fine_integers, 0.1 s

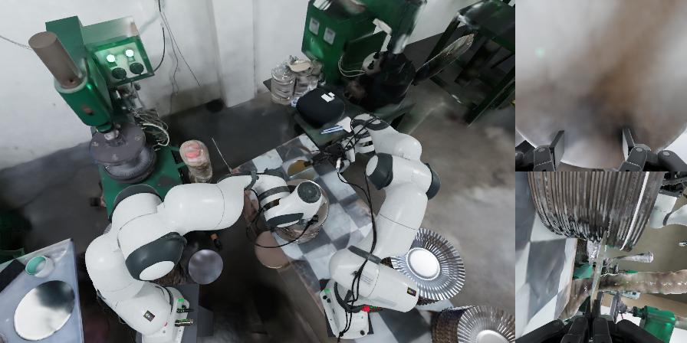R 548 -275 116, -32 94 -10, -24 3 97, 4. L 254 -183 149, 10 -3 -99, -20 -98 1, 65. Camera -123 -8 1211, 51 -3 -86, -6 -100 0
54800,-27486,11615,6164,-22019,-20561,355,25429,-18317,14930,31042,-3098,1647,6453

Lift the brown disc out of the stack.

58322,-28655,11542,5777,-22028,-20666,0,24653,-18133,12762,31146,-3192,1334,6451
